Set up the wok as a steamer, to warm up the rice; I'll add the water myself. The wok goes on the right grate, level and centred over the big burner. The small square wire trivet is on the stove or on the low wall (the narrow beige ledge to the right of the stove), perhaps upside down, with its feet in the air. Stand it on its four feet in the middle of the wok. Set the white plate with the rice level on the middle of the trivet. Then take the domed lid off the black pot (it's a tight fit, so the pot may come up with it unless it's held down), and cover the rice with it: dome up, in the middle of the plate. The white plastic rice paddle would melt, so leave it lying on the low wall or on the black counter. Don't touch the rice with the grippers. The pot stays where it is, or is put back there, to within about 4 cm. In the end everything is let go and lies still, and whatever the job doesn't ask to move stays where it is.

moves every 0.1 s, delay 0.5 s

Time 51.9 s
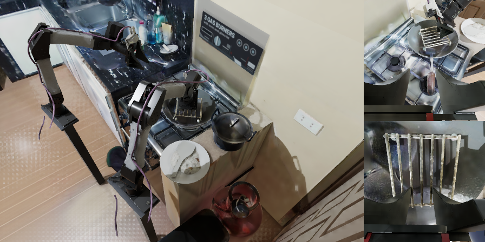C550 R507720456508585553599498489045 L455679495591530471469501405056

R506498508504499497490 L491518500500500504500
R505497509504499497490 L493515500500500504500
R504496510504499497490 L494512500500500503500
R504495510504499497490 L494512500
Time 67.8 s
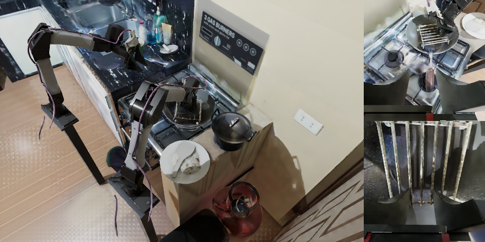C550 R506728454508586550599497490045 L453684495590533471469500405056

R505448502504500497500 L499504470511510493500
R507448508507500495500 L500503477509508495500
R509443509509500494500 L499503482509507495500
R507442502507501495500 L500502483510507494500
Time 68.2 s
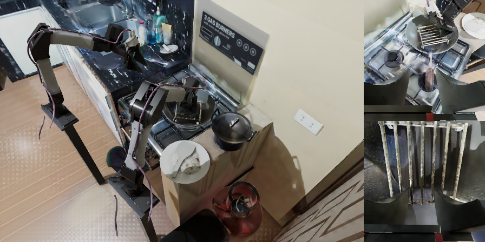C550 R506728453508586550599497490050 L453684494590533471469500405056

R506439498506501496500 L499503479511509493500
R508445501507501495500 L500502483509507494500
R507458489505502496500 L500503484509507494500
R503472473501504498500 L500503481510508493500
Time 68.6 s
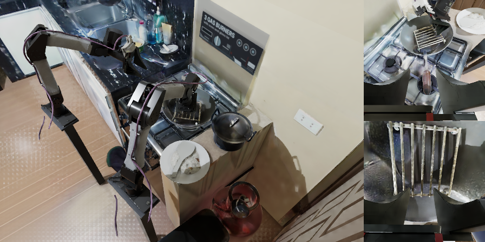C550 R505720452507587549599497490050 L452685487589531466462510408056

R500480461498505500500 L499503477511509492500
R499486467497504500500 L499502483509508494500
R498492466497504500500 L499502483509507494500
R497497462496505500500 L500502482510508493500
